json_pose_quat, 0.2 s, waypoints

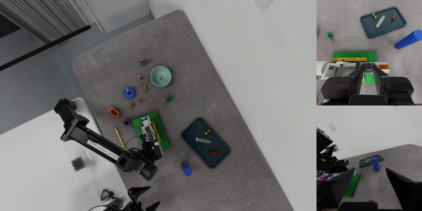R 238 -297 179, 99 6 -12, 3 -96 -27, 86. L 348 -122 120, 52 -7 -85, -12 -99 0, 20. Camera 413 -17 936, 5 10 -99, 88 -47 0
{"right": {"position": [0.238, -0.297, 0.179], "rotation": [0.111, -0.745, 0.078, -0.653], "gripper": 0.086}, "left": {"position": [0.348, -0.122, 0.120], "rotation": [0.018, 0.961, -0.059, 0.270], "gripper": 0.020}}

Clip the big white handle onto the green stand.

{"right": {"position": [0.238, -0.296, 0.179]}, "left": {"position": [0.355, -0.117, 0.119], "rotation": [0.006, 0.952, -0.053, 0.301], "gripper": 0.000}}
